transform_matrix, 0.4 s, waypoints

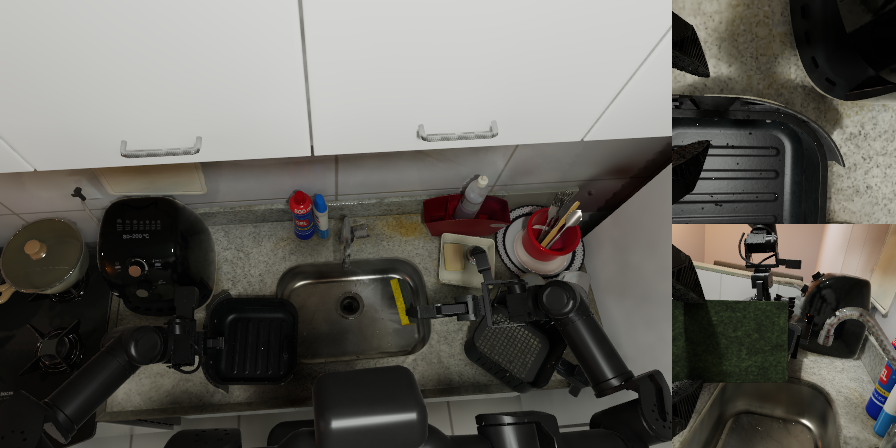R 322 -145 234, 5 92 -38, 19 -38 -91, 65. L 311 362 91, 20 -1 -98, -3 -100 0, 59. Camera 40 38 1377, 42 -2 -91, -6 -100 0
right matrix: 0.981 0.185 0.055 0.322 0.021 -0.383 0.924 -0.145 0.192 -0.905 -0.379 0.234; gripper: 0.065
left matrix: 0.979 -0.032 0.200 0.311 -0.031 -0.999 -0.011 0.362 0.200 0.004 -0.980 0.091; gripper: 0.059

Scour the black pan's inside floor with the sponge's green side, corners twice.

right matrix: 0.981 0.186 0.053 0.321 0.022 -0.382 0.924 -0.144 0.192 -0.905 -0.379 0.234; gripper: 0.054
left matrix: 0.979 -0.031 0.199 0.303 -0.019 -0.998 -0.061 0.357 0.201 0.056 -0.978 0.131; gripper: 0.069
